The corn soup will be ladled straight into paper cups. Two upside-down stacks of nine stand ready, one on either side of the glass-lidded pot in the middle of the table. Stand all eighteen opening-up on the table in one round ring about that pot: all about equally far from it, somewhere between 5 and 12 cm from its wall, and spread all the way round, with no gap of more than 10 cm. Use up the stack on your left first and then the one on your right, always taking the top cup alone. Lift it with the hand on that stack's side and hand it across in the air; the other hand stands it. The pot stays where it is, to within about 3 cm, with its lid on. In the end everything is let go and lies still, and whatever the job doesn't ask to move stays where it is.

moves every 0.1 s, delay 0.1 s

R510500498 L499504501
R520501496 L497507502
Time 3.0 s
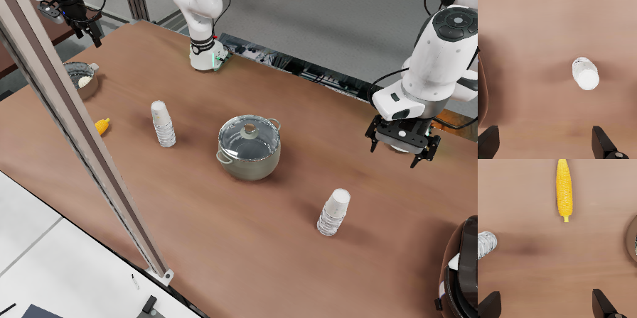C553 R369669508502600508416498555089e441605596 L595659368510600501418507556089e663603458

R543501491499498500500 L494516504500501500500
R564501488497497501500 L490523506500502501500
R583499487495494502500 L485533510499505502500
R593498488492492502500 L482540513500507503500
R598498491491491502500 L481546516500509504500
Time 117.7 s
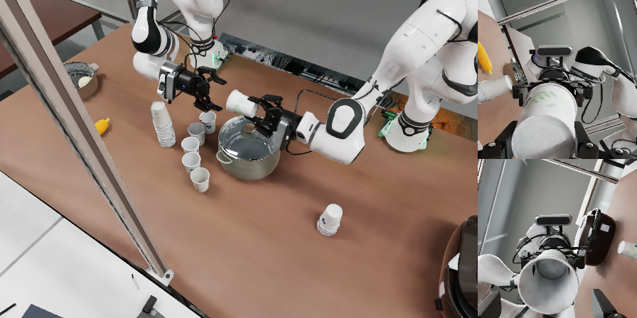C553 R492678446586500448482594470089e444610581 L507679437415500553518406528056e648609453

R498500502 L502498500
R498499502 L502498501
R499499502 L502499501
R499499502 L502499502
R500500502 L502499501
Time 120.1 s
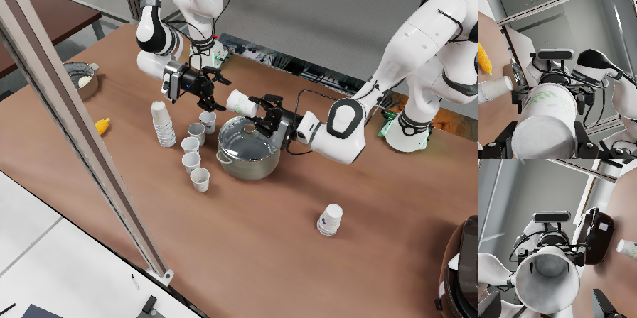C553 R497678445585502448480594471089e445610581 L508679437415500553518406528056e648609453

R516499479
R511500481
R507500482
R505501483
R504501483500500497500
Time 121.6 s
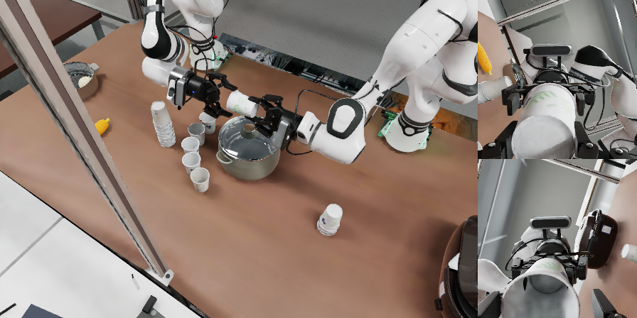C553 R501678439585500448482594470089e444613576 L508679437415500553518406528056e648609453

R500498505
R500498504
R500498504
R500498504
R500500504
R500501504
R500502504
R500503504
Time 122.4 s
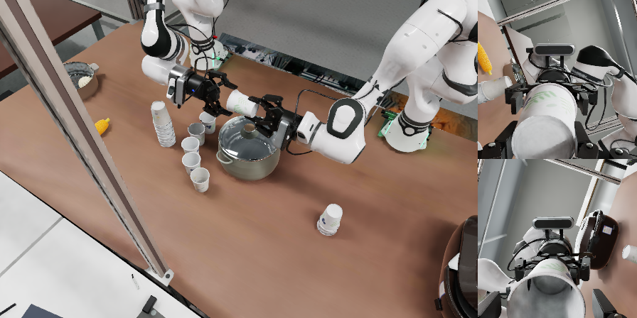C553 R501678440585500448482594470089e444612576 L508679437415500553518406528056e648609453

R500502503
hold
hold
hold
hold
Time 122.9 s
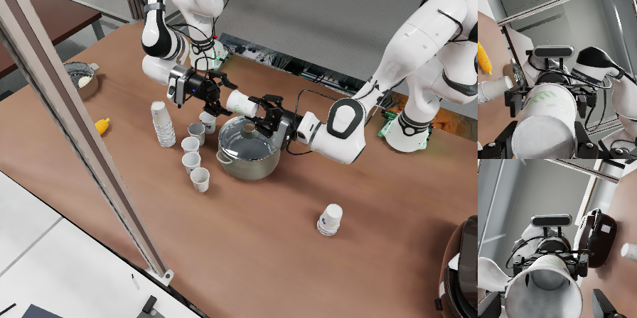C553 R501678440585500448482594470089e444612577 L508679437415500553517406528056e648609453

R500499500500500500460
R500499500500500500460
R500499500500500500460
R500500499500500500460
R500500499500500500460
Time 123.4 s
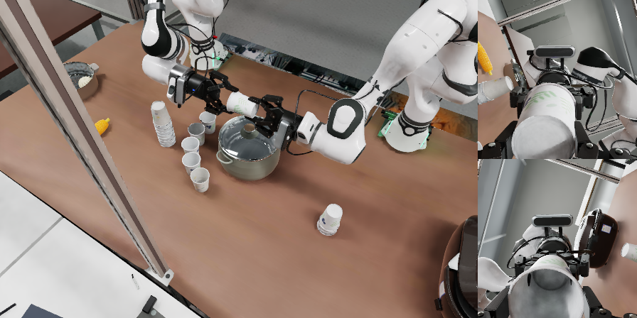C553 R501678440585500448482594470072e444612577 L508679437415500553517406528056e648609453

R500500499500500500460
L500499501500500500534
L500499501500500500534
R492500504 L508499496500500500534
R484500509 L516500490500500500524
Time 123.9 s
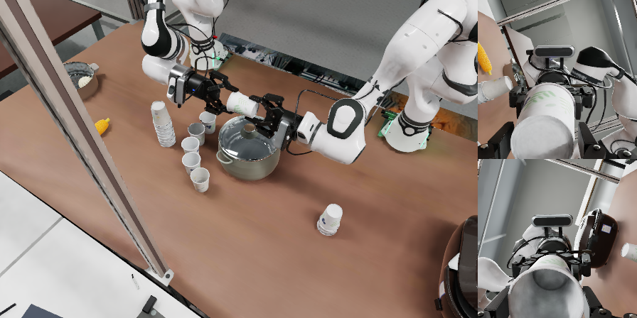C553 R501678440585500448482594470072e445611578 L508679437415500553518406528079e649609453

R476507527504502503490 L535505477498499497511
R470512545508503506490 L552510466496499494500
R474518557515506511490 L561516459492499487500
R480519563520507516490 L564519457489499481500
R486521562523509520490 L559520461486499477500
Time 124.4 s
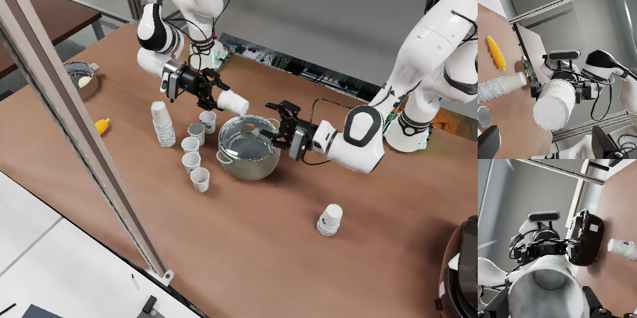C553 R492683451582511444476596483072e449608588 L524683425416511554509406533089e654607453

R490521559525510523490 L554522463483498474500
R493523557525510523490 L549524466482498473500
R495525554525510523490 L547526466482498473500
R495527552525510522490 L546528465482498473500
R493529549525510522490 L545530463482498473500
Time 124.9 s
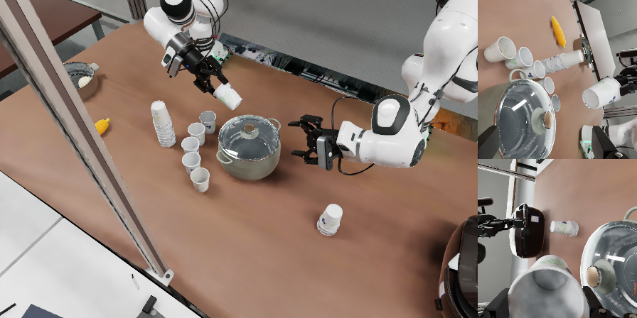C553 R489691470566550444452586519072e463603610 L543692411428550547477418553089e662603459

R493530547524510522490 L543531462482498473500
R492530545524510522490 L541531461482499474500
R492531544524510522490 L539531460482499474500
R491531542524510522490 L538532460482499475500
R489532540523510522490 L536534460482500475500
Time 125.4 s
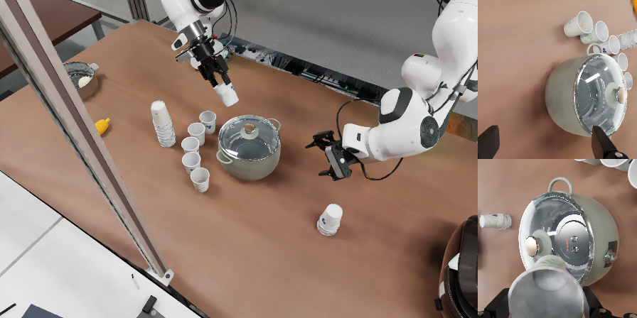C553 R488702487543580459439559552072e473604623 L561705397453582532451446568089e664602461

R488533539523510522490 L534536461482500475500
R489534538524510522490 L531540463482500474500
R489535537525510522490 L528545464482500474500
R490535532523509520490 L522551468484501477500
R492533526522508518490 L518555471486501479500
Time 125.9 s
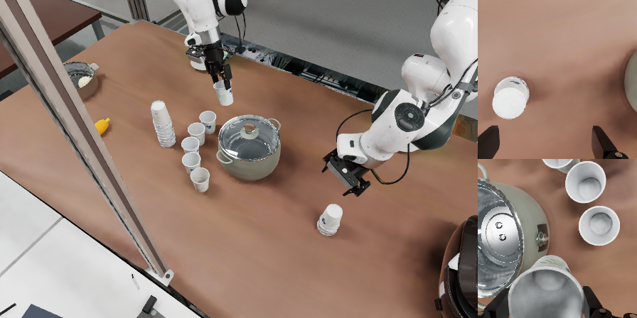C553 R486716503515597483438523575072e481607625 L578718384486598510438483576089e662603458

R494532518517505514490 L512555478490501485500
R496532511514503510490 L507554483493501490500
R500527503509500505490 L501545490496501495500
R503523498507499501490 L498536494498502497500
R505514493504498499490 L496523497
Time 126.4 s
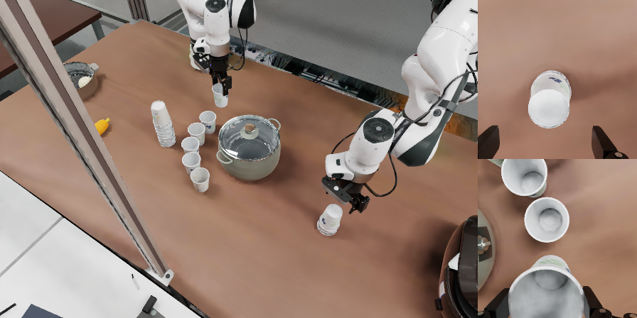C553 R483728511499600498442501582072e485608620 L583734378500600501436499577089e656606452

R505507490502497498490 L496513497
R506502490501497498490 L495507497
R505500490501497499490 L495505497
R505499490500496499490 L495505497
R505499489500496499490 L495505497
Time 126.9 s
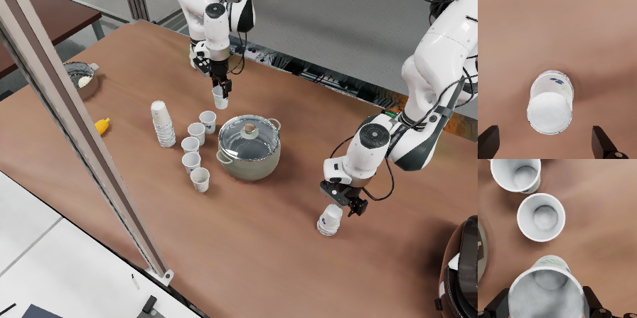C553 R482730511499600500443500582072e483607616 L583736378501600501437500578089e654607450

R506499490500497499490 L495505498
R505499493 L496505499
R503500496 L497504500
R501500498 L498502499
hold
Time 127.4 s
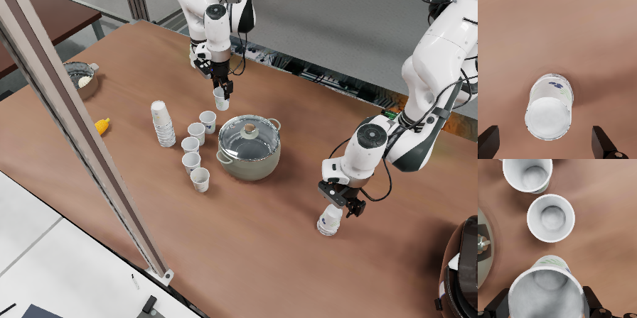C553 R484730508501600500440501580072e481606614 L582738378501600500438500578089e654608450

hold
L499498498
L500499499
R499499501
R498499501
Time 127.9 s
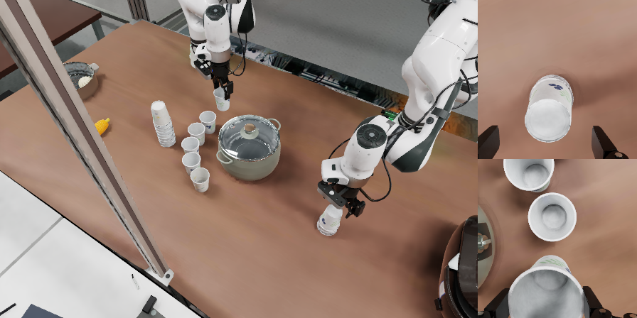C553 R484730508501600500440501580072e481606613 L582738378501600500438500578089e653608449

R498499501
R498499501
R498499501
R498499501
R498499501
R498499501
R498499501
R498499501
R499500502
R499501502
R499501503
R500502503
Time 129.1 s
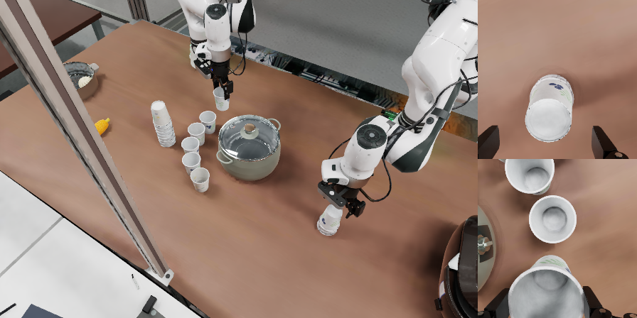C553 R484730508500600499440501580072e481606614 L582738378501600500438500578089e653608449

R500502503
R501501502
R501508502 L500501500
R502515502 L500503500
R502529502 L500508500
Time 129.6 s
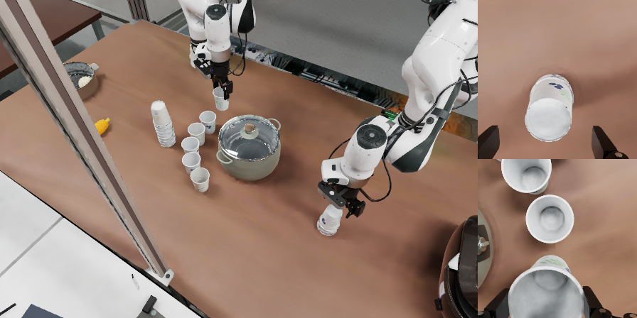C553 R484731509500600500440500580072e481606613 L582738378501600500438500578089e653608449

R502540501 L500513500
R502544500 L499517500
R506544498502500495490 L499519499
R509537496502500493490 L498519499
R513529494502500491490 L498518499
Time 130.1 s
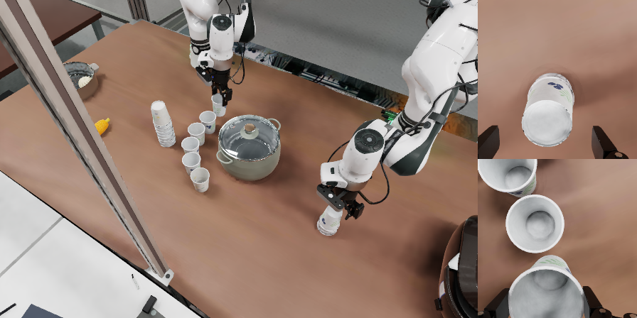C553 R480745512492600499440496580072e478606607 L582743378502600501438500578089e652609447

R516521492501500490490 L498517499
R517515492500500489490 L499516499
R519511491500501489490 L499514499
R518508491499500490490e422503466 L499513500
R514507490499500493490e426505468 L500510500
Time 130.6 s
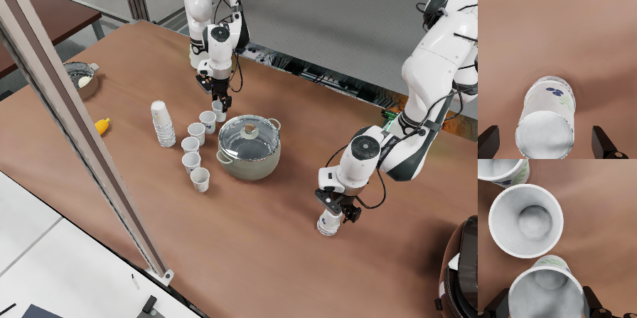C553 R481753513496600502441496581072e468605596 L582748378502600502438500578089e650611445

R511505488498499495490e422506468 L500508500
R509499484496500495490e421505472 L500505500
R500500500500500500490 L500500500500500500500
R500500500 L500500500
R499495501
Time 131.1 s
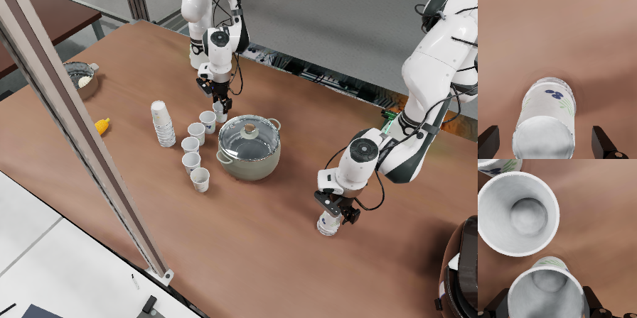C553 R481755514495600505441494580072e468606594 L582750378502600502438500578089e649612444

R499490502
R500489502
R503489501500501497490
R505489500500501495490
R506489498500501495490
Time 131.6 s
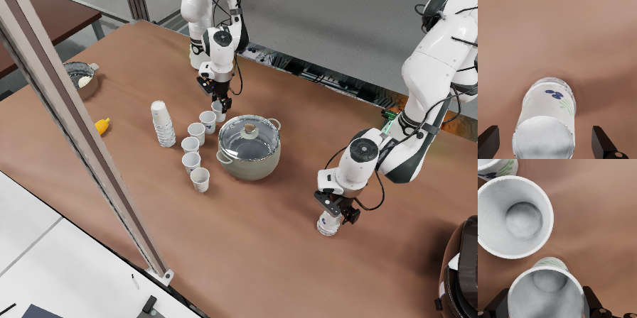C553 R479755515491599505441491580072e466606594 L582750378502600502438500578089e649612444

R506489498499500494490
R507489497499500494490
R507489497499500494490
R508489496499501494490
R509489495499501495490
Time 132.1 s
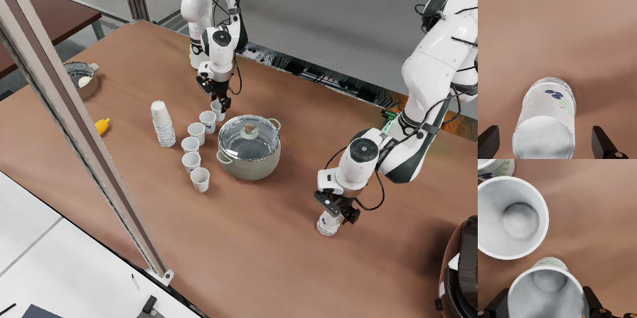C553 R479755516492600505441491580072e464605594 L582750378502600502438500578089e649612444

R508491495499500496490
R506494496
R503497497
R500500498
R499501498
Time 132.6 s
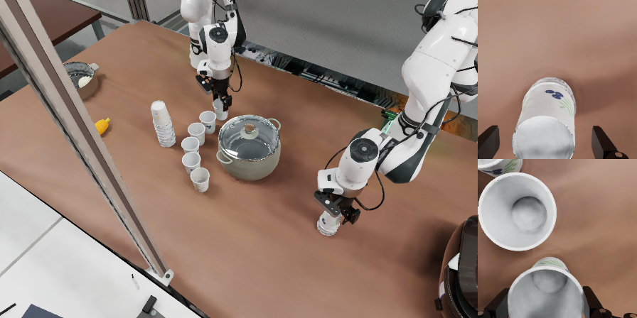C553 R481752515497600504441495581072e459604595 L582750378502600502438500578089e649612444

R498502498
R498502498
R498500498
R498498498
R499495497
R501493496499501500490
R504492495499501498490
R508491494499501496490
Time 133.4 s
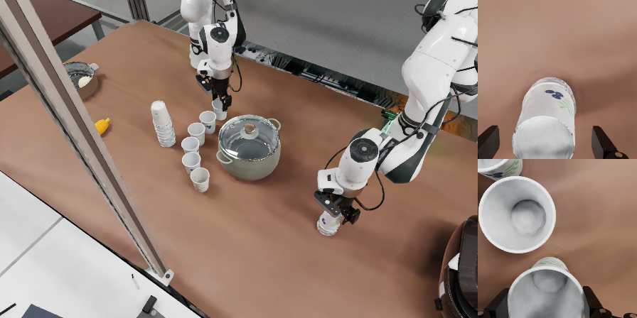C553 R481752514495600504440494580072e459604595 L582750378502600502438500578089e649612444

R509492494499501495490
R510494493498501495490
R511495492498500494490
R512496491498500493490
R512497490498500493490
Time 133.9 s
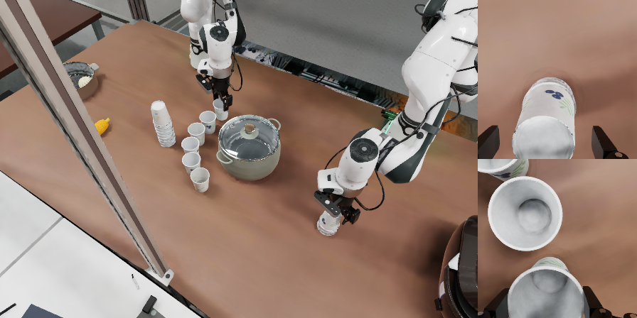C553 R482750513498600503441496580072e458604595 L582750378502600502438500578089e649612444

R511497488497500493490
R509498488497500494490
R508499488497500495490
R506499489497500496490
R504500489498500498490
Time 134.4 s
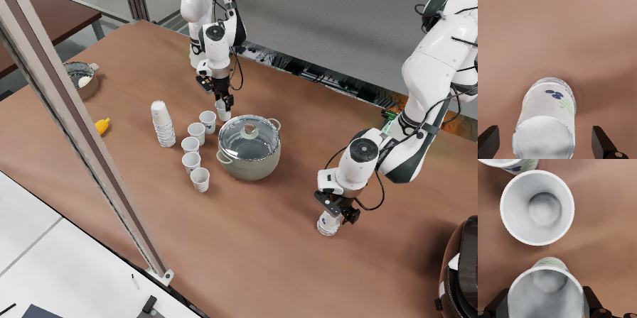C553 R485750511504600501441501580072e458604595 L582750378502600502438500578089e649612444

R503500490
R502500491
R501501492
R501501492
R501502492
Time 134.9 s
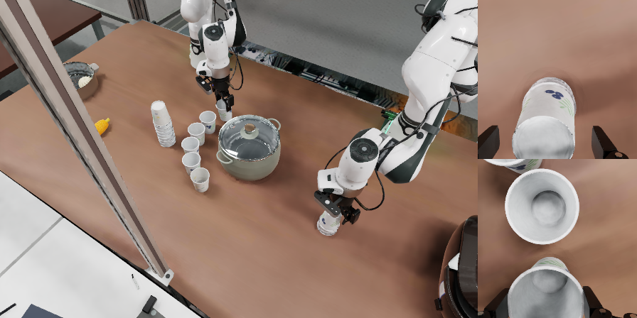C553 R486749511506600501441503580072e458604595 L582750378502600502438500578089e649612444

R500502493
R499502494
R499502496
R500501498
R500501500
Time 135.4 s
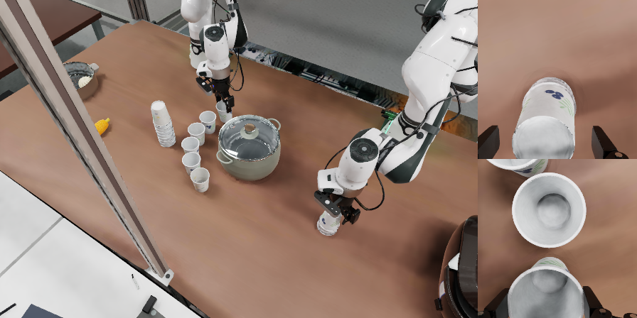C553 R486750509504600500440503580072e461605595 L582750378502600502438500578089e649612444

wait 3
R501499502
R501499502
R502499502
R502499502
R502499502
R502499502
R502499502
R502499502
R501499502
R501499502
R501499502
R501499502
R500500502
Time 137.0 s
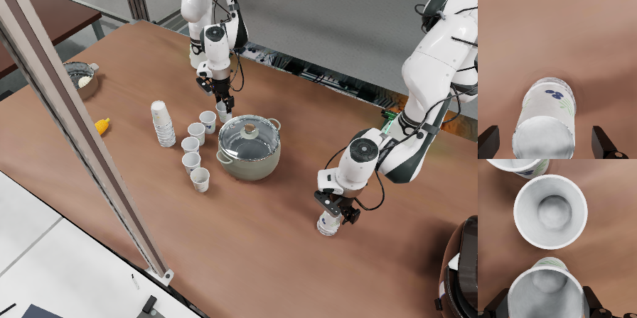C553 R486750509505600500441503580072e461605595 L582750378502600502438500578089e649612444

R499501502
R498501502
R498501501
hold
hold
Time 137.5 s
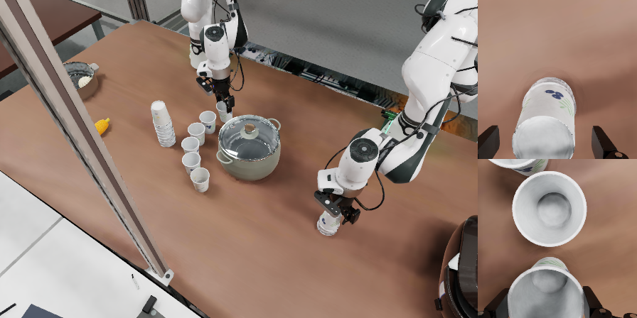C553 R486750509505600500441503580072e461605595 L582750378502600502438500578089e649612444

hold
R498501500
R497502501500500502490
R495504501
R495506502500500503490
R494507501499500504490
R494509500499500504490
R495510499499500504490
R495511497499500504490
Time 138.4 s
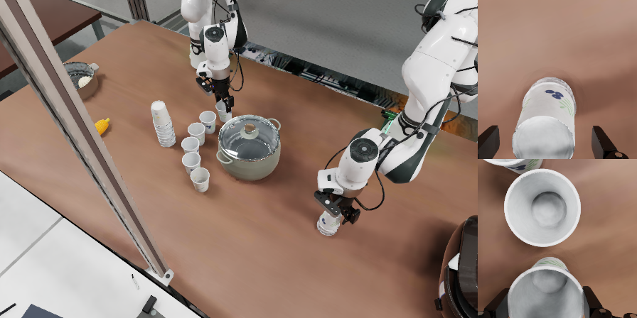C553 R485751511505600501440502580072e461605595 L582750378502600502438500578089e649612444

R496511496499500504490
R496512495499500504490
R495512495498500504490
R495512494498500505490
R495511494499500504490
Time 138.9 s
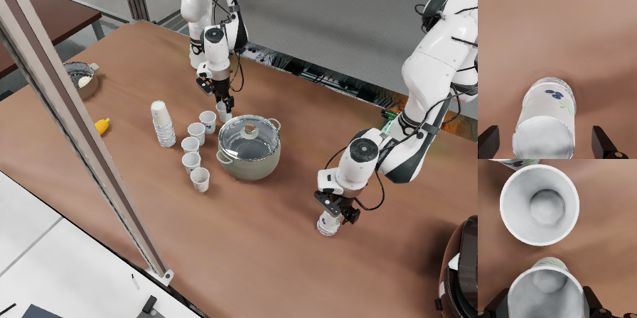C553 R485753511505600501440502580072e463605594 L582750378502600502438500578089e649612444

R495511495499500504490
R495509494499500504490
R495508494499500504490
R496507494499501504490
R497507493499501504490
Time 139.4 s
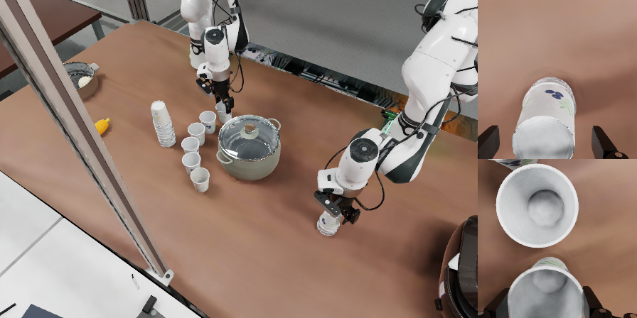C553 R485754512505600501440502580072e465605594 L582750378502600502438500578089e649612444

R496506494499500504490
R496505494499500504490
R496503495499500503490
R498500496
R498499497
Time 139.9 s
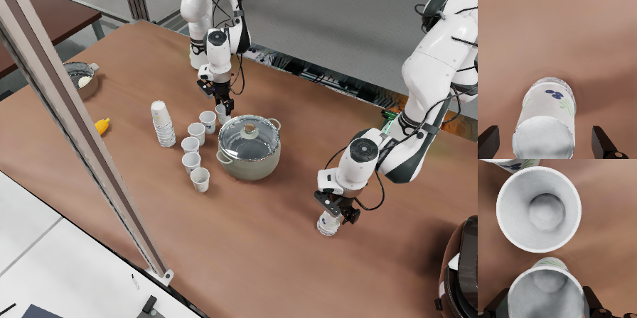C553 R484755510501600500440501580072e469606593 L582750378502600502438500578089e649612444

hold
hold
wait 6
R502500501
R502500501
R502499501500500499517
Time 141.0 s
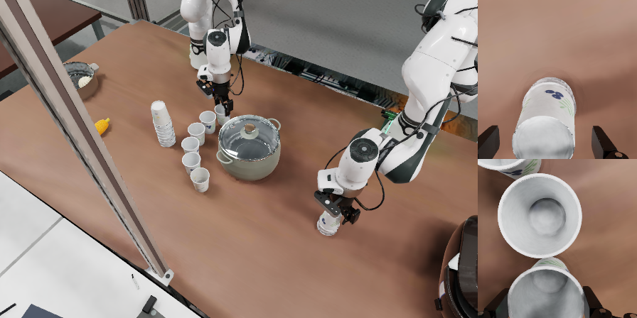C553 R484755510501600500440501580072e470606593 L582750378502600502438500578089e649612444

R502499501500500499517
R502499501500500499517
R502499501500500499511
R502493501
R502488501
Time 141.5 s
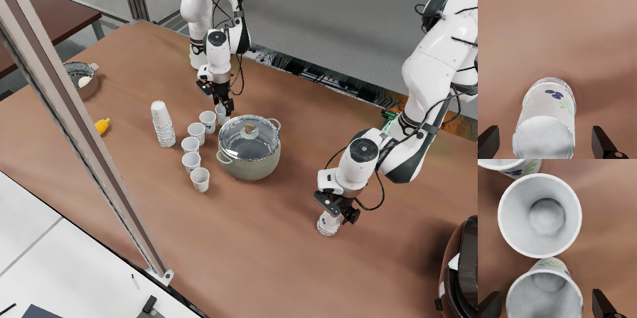C553 R483755510501600499440501580089e468606593 L582750378502600502438500578089e649612444

R502481502
R505476504
R508472506502501497500
R509470507503501496500
R510461499502501496500
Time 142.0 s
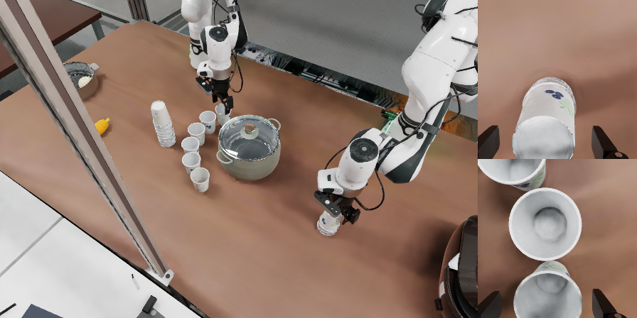C553 R483749509499600498440500580089e460605595 L582750378502600502438500578089e649612444

R509453490502501497500
R508445480
R508440474
R507439471e477501504
R505440470e487501501
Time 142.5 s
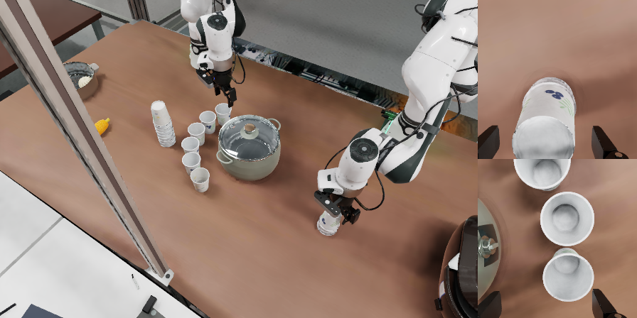C553 R487732501503600500439502580089e449604597 L582750378502600502438500578089e649612444

R506442470
R506443469
R506448472
R506454474
R503465479
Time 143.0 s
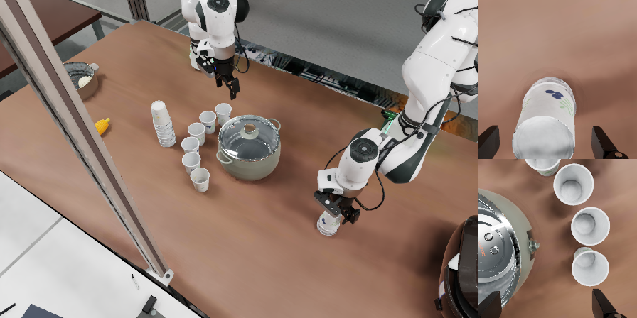C553 R491712491504600499440503580089e448604596 L582750378502600502438500578089e649612444

R500475482501501504500
R497487488500501505500
R495494492500500505500
R495498496501500504500
R494499498501501503500
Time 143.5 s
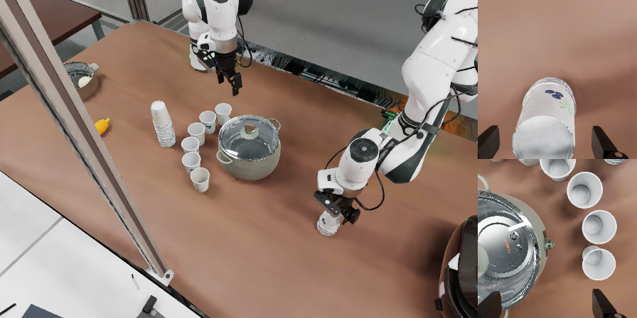C553 R492706486504600499439503580089e451604596 L582750378502600502438500578089e649612444

R494499498501501503500
R494499498501501503500
R495499498501501503500
R497499498
hold
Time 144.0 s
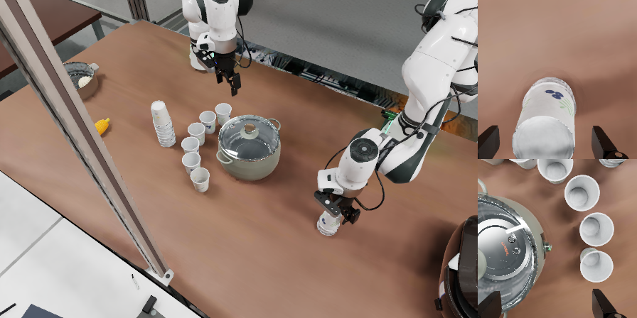C553 R491705486502600500440502580089e453604596 L582750378502600502438500578089e649612444

hold
hold
hold
hold
hold
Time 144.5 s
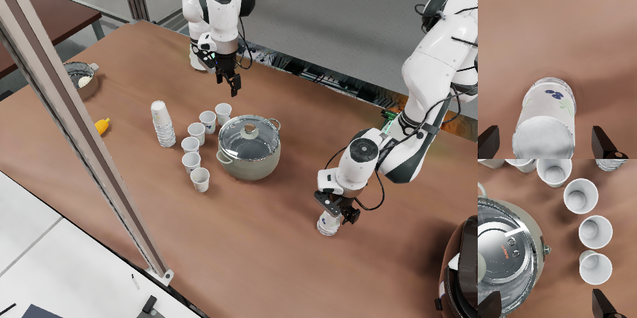C553 R490705486501600500440501580089e455604595 L582750378502600502438500578089e649612444

hold
R501500501
R502500502
R502500502e497500500
R502501502501499498500e497500500
R502503504502498497500e497500499
R502506505503497495500e497500498
R501508506504496494500e498501498
R501510507504495492500e498501497
R501512507504494491500e499501497
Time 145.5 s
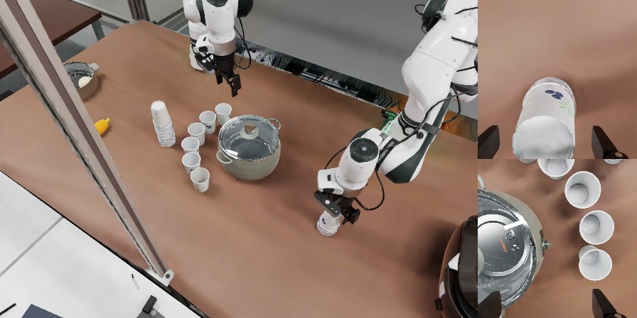C553 R491707487507600503437502578089e454604595 L582750378502600502438500578089e649612444

R502514508504494490500e500501497
R502516509504493489500e502501497
R502517509503493488500e503501497
R501516508502493488500e505501498
R500514506501493487500e506500499
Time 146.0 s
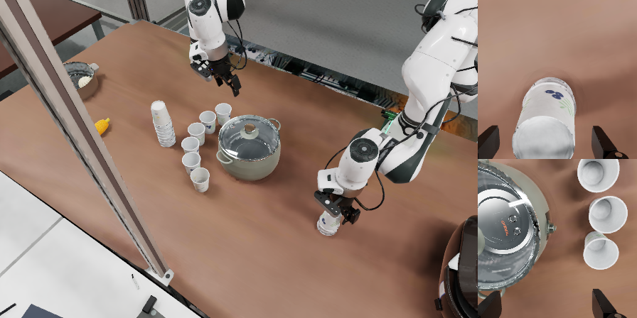C553 R493709488524597509431511572089e453605593 L582750378502600502438500578089e649612444

R500512504499492486500e508500499
R500510503497492485500e509500501
R499506502495493485500e510499504
R498503501493494485500e510498506
R496501499491495485500e509498507
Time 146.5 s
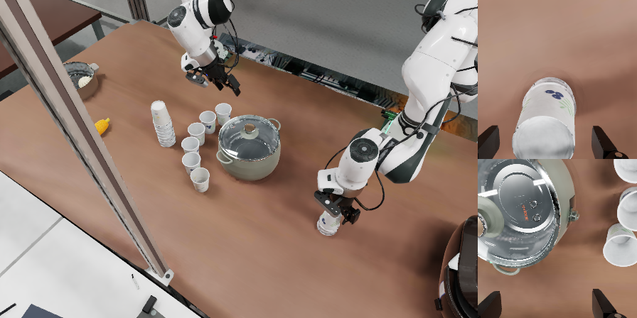C553 R495708486547588507429533563089e453605593 L582750378502600502438500578089e649612444

R494498497489495485500e509498508
R492496495487496486500e507498509
R490493494486497486500e505497510
R489489492484498486500e503497511
R489486491482499486500e501497512
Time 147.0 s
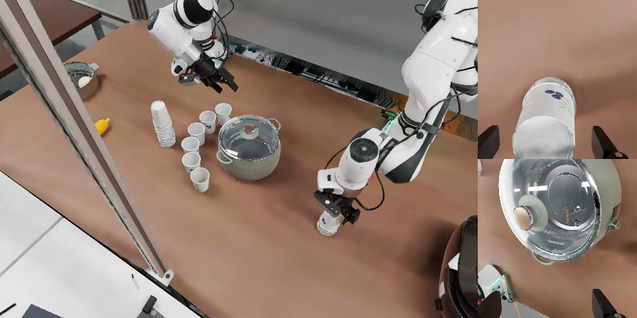C553 R493698477568573491438564546089e454604595 L582750378502600502438500578089e649612444

R488484490481500487500e499497512
R486484490481501488500e497497513
R485485491481502488500e494497512
R483486492481503489500e493498511
R481488493482504490500e492498511
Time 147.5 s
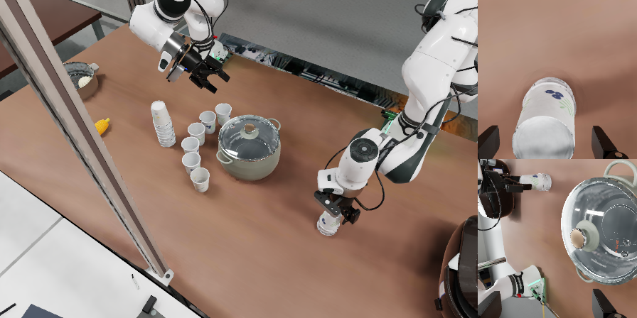C553 R489685468579555472451584524089e453604597 L582750378502600502438500578089e649612444

R479491494483505491500e491498510
R479494495484506492500e491499509
R479497496486506493500e491499508
R480501498488506494500e491499507
R481504499490506495500e492499506
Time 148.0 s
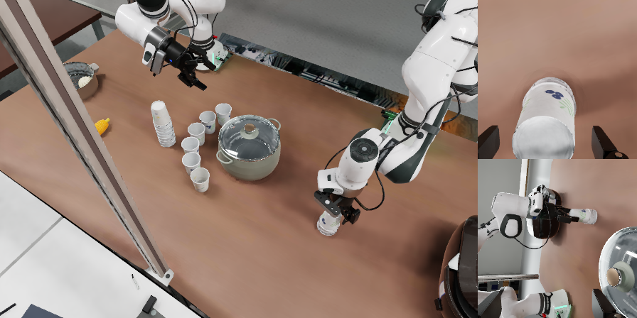C553 R479671460582534453462592500089e450603600 L582750378502600502438500578089e649612444

R483508501492506496500e493500505
R486512503494505497500e494500504
R489515505496505497500e495500504
R493519506498504498500e496500503
R497523508e497500502
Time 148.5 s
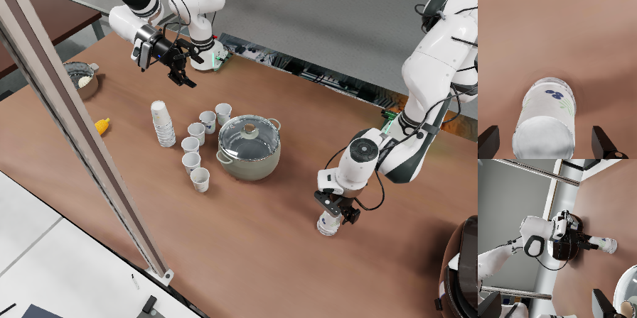C553 R472664456580521443466593487089e448603602 L582750378502600502438500578089e649612444

R501526510504501500500e498500502
R504527511505501500500
R505528511506500500500
R505528511506500500500
R505529511506500500500
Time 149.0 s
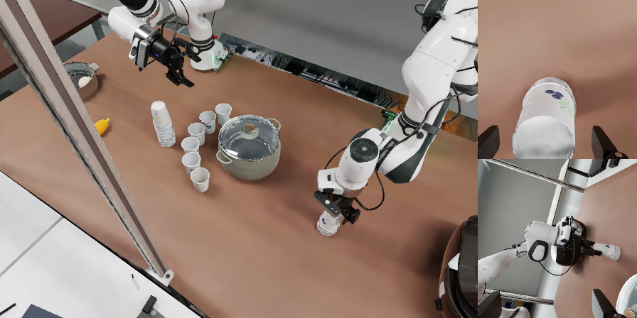C553 R471664456579519442467593486089e447603602 L582750378502600502438500578089e649612444

R504526510505501500500
R502518506504501501500
R500510502
R499502500
R499498499
